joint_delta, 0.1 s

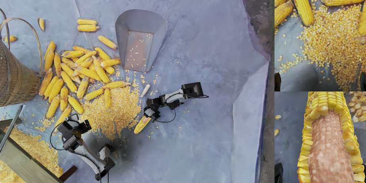R joints 65 81 20 9 -37 -21, 23 -57 26, -35 69 -63, 94 26 -23, 90. L joints 10 71 91 -87 8 19, 240 365 280, 39 -8 -92, -20 -98 0, 98. Camera 22 60 1320, 18 -12 -98, -57 -82 0

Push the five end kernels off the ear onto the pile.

R466378554348480466508 L500500500500500500501
